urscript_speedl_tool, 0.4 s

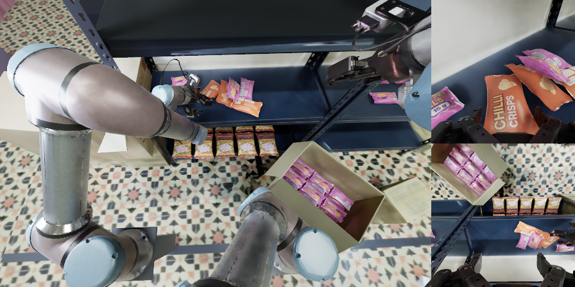R 311 323 318, -1 89 46, -100 0 -2, 87. L -40 721 610, 49 66 57, 74 4 -67, 88. Camera 747, 1 90 43, 100 -1 0

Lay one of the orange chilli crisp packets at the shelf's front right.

speedl(in_tool([0.000, 0.000, 0.000, 0.00, 0.00, 0.00]), a=5) # right
rq_move(0) # right
speedl(in_tool([0.000, 0.000, 0.010, 0.00, 0.00, 0.01]), a=5) # left
rq_move(118) # left
